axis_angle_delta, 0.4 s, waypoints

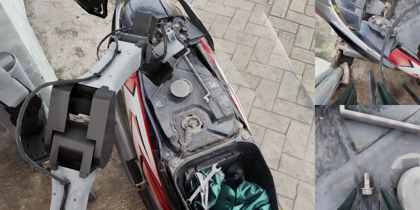R 400 221 242, 54 14 -83, 27 -96 1, 22. L 268 349 415, 31 12 -94, 34 -94 0, 21. Camera 181 -245 908, 20 48 -85, 92 -38 0

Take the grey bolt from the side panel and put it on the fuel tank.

right position: -2.8 -2.0 5.3; rotation: 0.55 -0.43 -0.71 0.6; gripper: 2.3
left position: 0.0 0.0 0.0; rotation: 0.40 -0.91 -0.03 0.1; gripper: 2.3
